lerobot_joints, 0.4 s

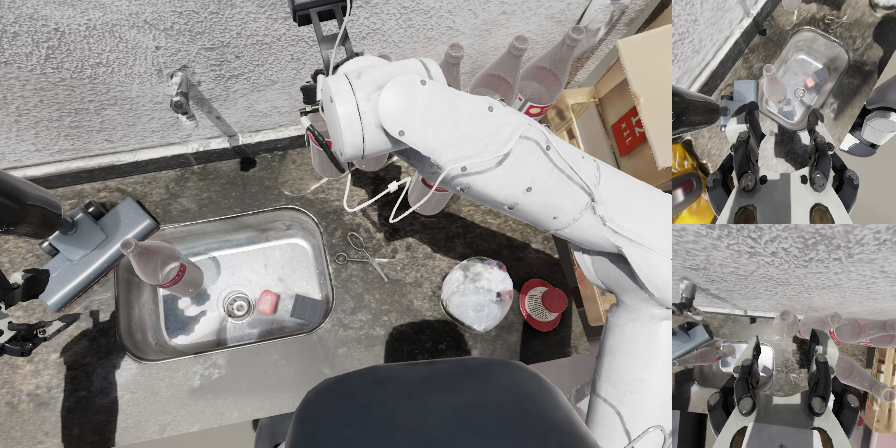R joints 28 -75 7 -78 -7 54 75, 566 -7 511, 67 12 -73, 18 -98 0, 65. L joints 120 -30 -151 -108 -20 -54 -83, 323 417 392, 47 -60 -64, -79 -62 0, 62. Camera 190 30 1053, 30 -3 -95, -10 -99 0
{"right_j1.pos": 27.8, "right_j2.pos": -75.1, "right_j3.pos": 6.8, "right_j4.pos": -77.9, "right_j5.pos": -6.8, "right_j6.pos": 53.5, "right_j7.pos": 74.9, "right_grip.pos": 54, "left_j1.pos": 119.7, "left_j2.pos": -30.1, "left_j3.pos": -151.3, "left_j4.pos": -108.0, "left_j5.pos": -20.1, "left_j6.pos": -53.7, "left_j7.pos": -82.8, "left_grip.pos": 52}

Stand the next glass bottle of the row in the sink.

{"right_j1.pos": 26.2, "right_j2.pos": -76.4, "right_j3.pos": 6.3, "right_j4.pos": -75.6, "right_j5.pos": -7.0, "right_j6.pos": 52.6, "right_j7.pos": 72.9, "right_grip.pos": 53, "left_j1.pos": 119.7, "left_j2.pos": -30.1, "left_j3.pos": -151.3, "left_j4.pos": -108.0, "left_j5.pos": -20.1, "left_j6.pos": -53.7, "left_j7.pos": -82.8, "left_grip.pos": 53}
